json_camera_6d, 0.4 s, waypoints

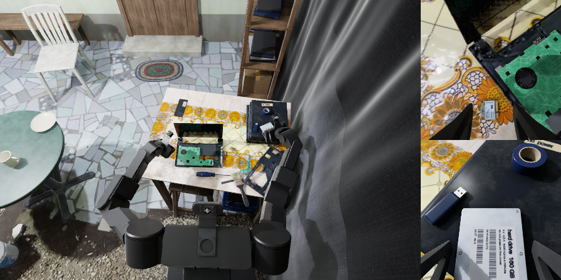R 332 -53 1365, -29 -20 93, 91 -37 21, 86. L -221 46 1374, 37 2 93, 78 54 -32, 44. Camera 1265, -2 -51 -86
{"right": {"position": [0.332, -0.053, 1.365], "rotation": [-0.304, -0.907, -0.290, 0.906, -0.369, 0.206], "gripper": 0.086}, "left": {"position": [-0.221, 0.046, 1.374], "rotation": [0.509, -0.840, -0.189, 0.776, 0.543, -0.322], "gripper": 0.044}}

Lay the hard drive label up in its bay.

{"right": {"position": [0.332, -0.053, 1.365], "rotation": [-0.304, -0.907, -0.290, 0.906, -0.369, 0.206], "gripper": 0.086}, "left": {"position": [-0.228, 0.052, 1.379], "rotation": [0.491, -0.852, -0.183, 0.789, 0.524, -0.321], "gripper": 0.044}}
